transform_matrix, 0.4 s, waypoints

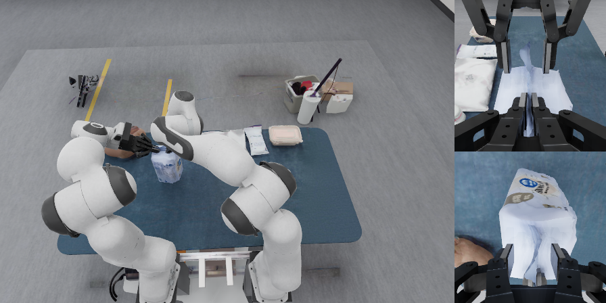R 457 204 328, -1 34 -94, -100 -4 -1, 38. L 451 266 314, 4 -86 -51, -100 -5 0, 4. Camera -199 -46 1258, 56 -1 -83, -1 -100 1
right matrix: 0.044 -0.999 -0.010 0.457 -0.938 -0.044 0.343 0.204 -0.343 -0.006 -0.939 0.328; gripper: 0.038
left matrix: 0.021 -0.999 0.040 0.451 -0.508 -0.045 -0.860 0.266 0.861 -0.002 -0.509 0.314; gripper: 0.004

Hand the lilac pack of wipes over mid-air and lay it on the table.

right matrix: 0.049 -0.999 -0.015 0.455 -0.939 -0.051 0.340 0.144 -0.340 -0.002 -0.940 0.354; gripper: 0.047
left matrix: 0.030 -0.999 0.030 0.423 -0.682 -0.042 -0.730 0.307 0.731 0.002 -0.683 0.304; gripper: 0.000
